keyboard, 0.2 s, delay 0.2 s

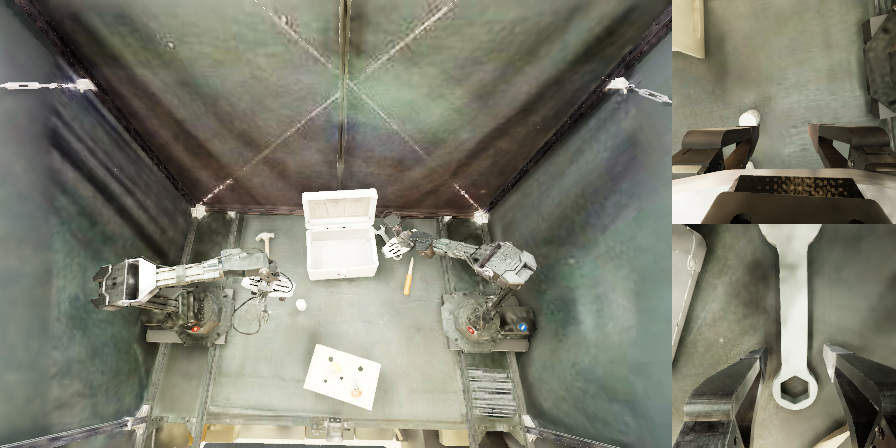R 236 1124 450, -15 96 25, 86 0 50, 45. L -189 958 220, -4 98 -18, -98 0 22, 49. Camera 1137, 1 90 44, 100 -1 0

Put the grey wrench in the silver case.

R> r3 w1 x45
